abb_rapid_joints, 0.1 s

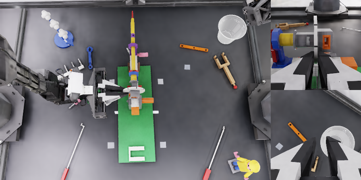R joints -55 -38 41 -1 48 0, 237 -300 261, 53 37 -76, 58 -81 1, 14. L joints 10 29 55 9 -84 -1, 48 32 91, 3 -100 1, -100 -3 0, 4. Camera -156 -7 800, 29 1 -96, -1 -100 -1
T_ROB_R: MoveAbsJ [-54.8,-38.3,40.5,-0.9,47.7,0.3], vmax, fine, tool0;
T_ROB_R: g_MoveTo 14.0;
T_ROB_L: MoveAbsJ [10.0,28.9,54.6,8.9,-84.3,-1.0], vmax, fine, tool0;
T_ROB_L: g_MoveTo 3.8;

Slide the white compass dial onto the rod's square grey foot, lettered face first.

T_ROB_R: g_MoveTo 14.8;
T_ROB_L: MoveAbsJ [10.5,29.2,54.3,8.7,-84.5,-0.9], vmax, fine, tool0;
T_ROB_L: g_MoveTo 0.0;
